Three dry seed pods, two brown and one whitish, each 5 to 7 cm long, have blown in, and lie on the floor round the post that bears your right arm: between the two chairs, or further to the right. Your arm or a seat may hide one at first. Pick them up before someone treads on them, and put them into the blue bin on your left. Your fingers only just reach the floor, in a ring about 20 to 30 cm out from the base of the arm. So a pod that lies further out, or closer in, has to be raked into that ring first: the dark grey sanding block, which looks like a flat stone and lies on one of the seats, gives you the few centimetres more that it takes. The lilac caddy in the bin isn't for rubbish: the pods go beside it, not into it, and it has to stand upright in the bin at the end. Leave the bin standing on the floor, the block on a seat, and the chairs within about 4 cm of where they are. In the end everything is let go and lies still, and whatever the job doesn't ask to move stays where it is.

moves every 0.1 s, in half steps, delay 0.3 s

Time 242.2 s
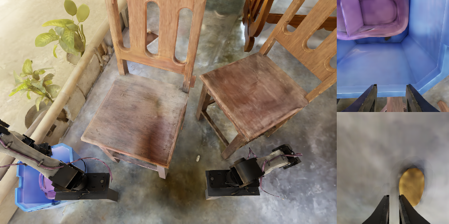C562 R612837308485598511588519455009 L344756317495600504471495596029

R511516489492492492500
R499518486492494496500
R485522481492494498500
R479524479492494500500
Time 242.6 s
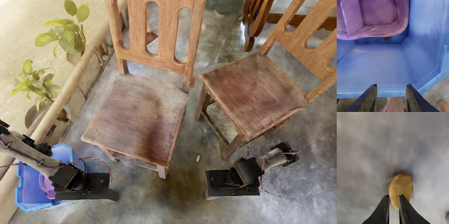C562 R616837309490599506591511459009 L344756317495600504471495596029

R475522479492496502500
R479516479492496502500
R481512481492496500500
R483510481492496502500
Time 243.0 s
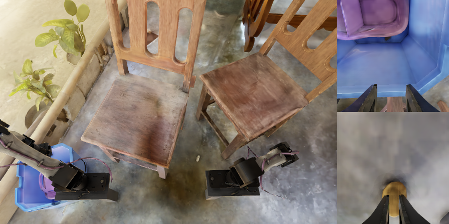C562 R617839309492600506591510459009 L344756317495600504471495596029

R484510491492496500500
R486510503494496498500
R487510515494496498500
R491508520496500496500
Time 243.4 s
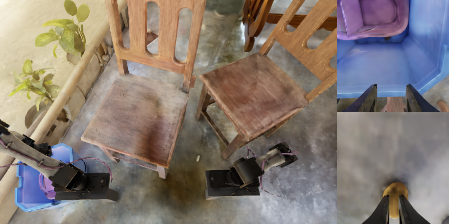C562 R617840309492600505591509460009 L344756317495600504471495596029

R497508520
R495506516496504496500
R497506516498506496500
R495506514498504496500
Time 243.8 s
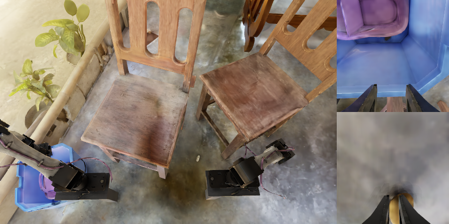C562 R617840313493600505593508463009 L344756317495600504471495596029

R497506516498504496500
R501506518498504496500
R499506510498504496500
R496506498496506498500
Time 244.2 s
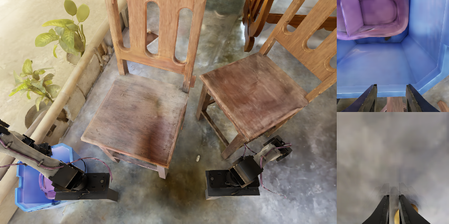C562 R617840318495600505593506463009 L344756317495600504471495596029

R491508487496506500500
R493506488496504500500
R493506488
R493502488
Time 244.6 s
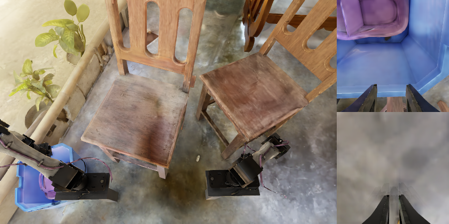C562 R618840321497600506593505463009 L344756317495600504471495596029

R495498490
R496492492
R500486496
R502478498496502500500
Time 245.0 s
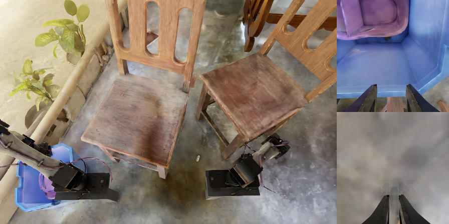C562 R618840320497600506592505462009 L344756317495600504471495596029

R512470505498502500500
R527472514500500496539
R539476522502500494539
R535482520502500494522
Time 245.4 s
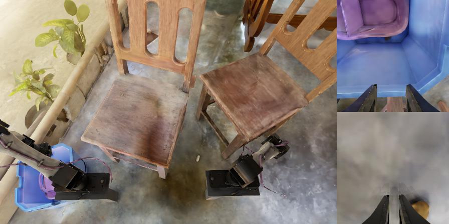C562 R613840317493600503592507461009 L344756317495600504471495596029

R529486516
R525486513
R525486513
R523488513
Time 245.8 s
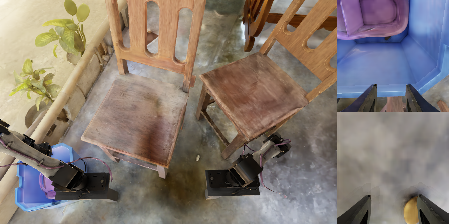C562 R614838317493600503592507461048 L344756317495600504471495596029

R520492509
R508496502
R496500496
R494502494
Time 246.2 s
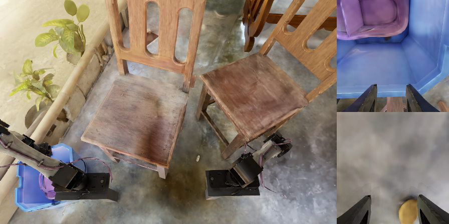C562 R617836320496600504592506461048 L344756317495600504471495596029

R496502498
R496502498
R496502498
R496502498
R496502498
R496502498
R496502498
R496502498
R496502498
R496502498
R496502498
R496502498
R496502498
R496502498
R496502498
R496502498
R496502498
R496502496
R496502498
hold
R495502484500500502495
R494502468498500504495
R491504451498498506492
R491504441498498506492
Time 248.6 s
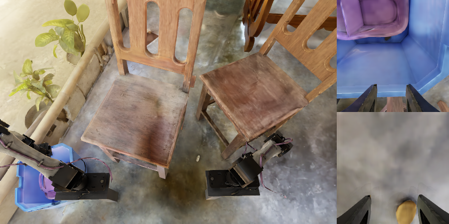C562 R617836320496600504592505461047 L344756317495600504471495596029

R491504453498496506492
R490504463500494504492
R494504472500494502492
R495504476500494502492
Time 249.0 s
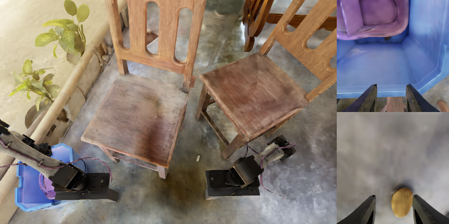C562 R616837313493600502591507459037 L344756317495600504471495596029

R495508480500496502492
R497512486500496500492
R498516492502496500492
R500518494502496498492
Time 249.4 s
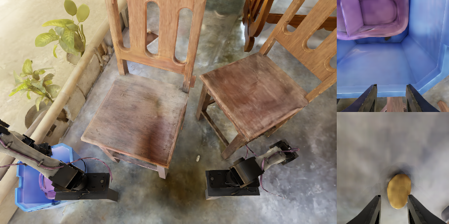C562 R615837308491600502591509460025 L344756317495600504471495596029

R508516498502498496492
R510516501502498496494
R508510500
R508506500
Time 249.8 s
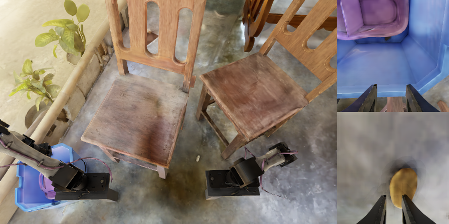C562 R613839306490599501591510461014 L344756317495600504471495596029

R508506500
R508506500
R508506500
R508506500
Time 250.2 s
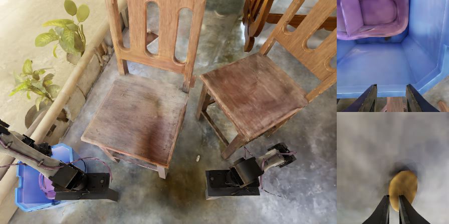C562 R613840306490600501592509461009 L344756317495600504471495596029

R506506500
R506506500
R506506500
R506506502
R506506502
R507504510
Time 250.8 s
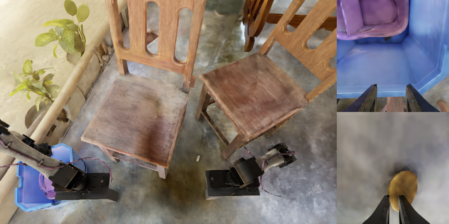C562 R613840306490599501592510462009 L344756317495600504471495596029

R507504520
R506504530502500494500
R506504536502502492500
R506504542505502490500
R505504550508502492500
R507504558512502493500
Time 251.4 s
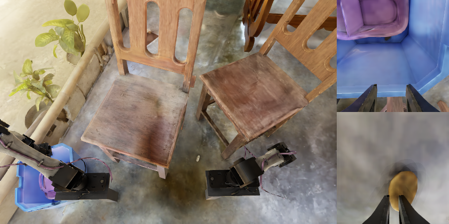C562 R613840306490599498592508462009 L344756317495600504471495596029

R506504562516502495500
R506504566518502495500
R508504571522502495500
R508504575522500495500
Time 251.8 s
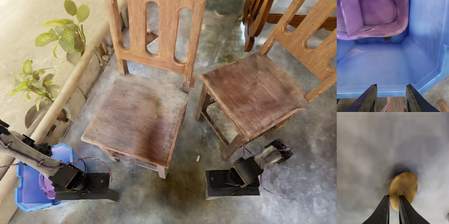C562 R613840307493600493592504461009 L344756317495600504471495596029

R508504579524500495500
R508504573524500495500
R510504569526500497500
R511504561526500497500
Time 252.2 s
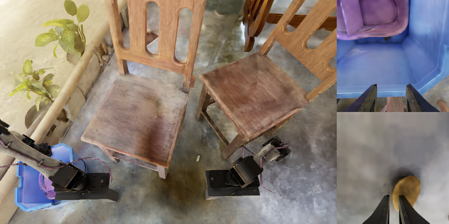C562 R613840309494599492592502461009 L344756317495600504471495596029

R508500541516502499500
R493494520508502502500
R489488511504502504500
R495480510
